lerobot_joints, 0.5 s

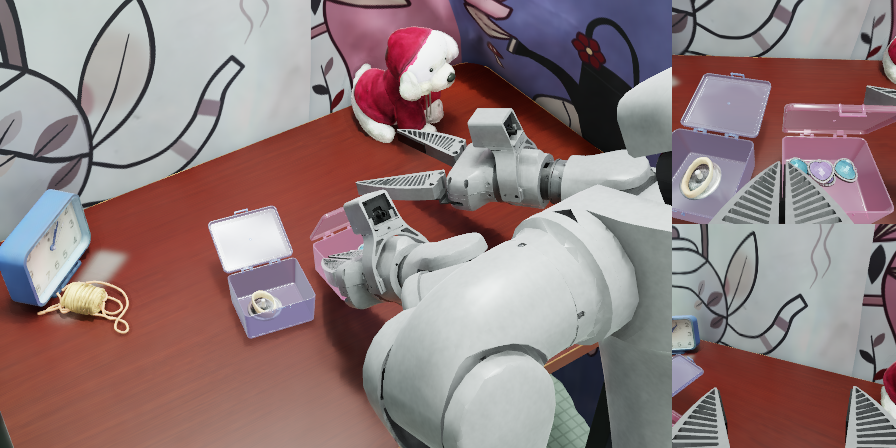R joints -96 -15 6 -125 10 -22 25, 408 -152 102, 87 44 -24, 45 -89 1, 118. L joints 90 -4 35 -137 -14 64 43, 324 -3 53, 78 -7 -62, -6 -100 3, 1. Base. Camera -455 547 1004, 60 -43 -68, -58 -81 0
{"right_j1.pos": -95.8, "right_j2.pos": -15.0, "right_j3.pos": 6.0, "right_j4.pos": -125.0, "right_j5.pos": 10.1, "right_j6.pos": -22.0, "right_j7.pos": 24.8, "right_grip.pos": 98, "left_j1.pos": 90.0, "left_j2.pos": -4.4, "left_j3.pos": 34.5, "left_j4.pos": -137.0, "left_j5.pos": -14.0, "left_j6.pos": 64.2, "left_j7.pos": 43.0, "left_grip.pos": 1, "forward.pos": 0.0, "left.pos": 0.0, "turn_left.pos": 0.0}

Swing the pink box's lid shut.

{"right_j1.pos": -99.2, "right_j2.pos": -14.7, "right_j3.pos": 6.8, "right_j4.pos": -127.1, "right_j5.pos": 10.1, "right_j6.pos": -21.0, "right_j7.pos": 24.7, "right_grip.pos": 99, "left_j1.pos": 90.0, "left_j2.pos": -4.4, "left_j3.pos": 34.5, "left_j4.pos": -137.0, "left_j5.pos": -14.0, "left_j6.pos": 64.2, "left_j7.pos": 43.0, "left_grip.pos": 0, "forward.pos": -0.1, "left.pos": -0.1, "turn_left.pos": 0.0}
